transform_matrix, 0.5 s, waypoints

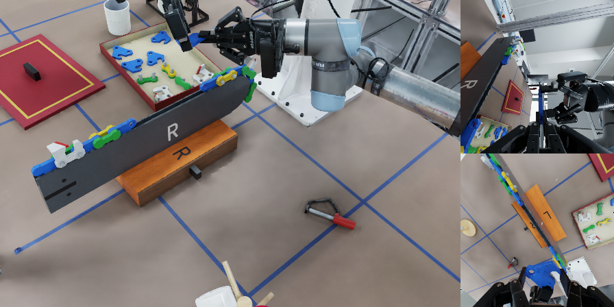R 444 -30 345, -21 26 -94, -56 -82 -10, 68. L 406 -12 346, 62 -77 -17, 7 -17 98, 9. Camera 936 621 904, -47 -46 -75, -75 66 7
right matrix: 0.799 -0.563 -0.213 0.444 -0.510 -0.821 0.257 -0.030 -0.320 -0.097 -0.942 0.345; gripper: 0.068
left matrix: 0.786 0.065 0.615 0.406 0.616 -0.170 -0.769 -0.012 0.054 0.983 -0.174 0.346; gripper: 0.009

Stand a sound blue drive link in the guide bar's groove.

right matrix: 0.798 -0.563 -0.214 0.444 -0.510 -0.821 0.257 -0.030 -0.320 -0.096 -0.942 0.345; gripper: 0.079
left matrix: 0.785 0.065 0.616 0.406 0.617 -0.169 -0.769 -0.012 0.054 0.984 -0.173 0.346; gripper: 0.000
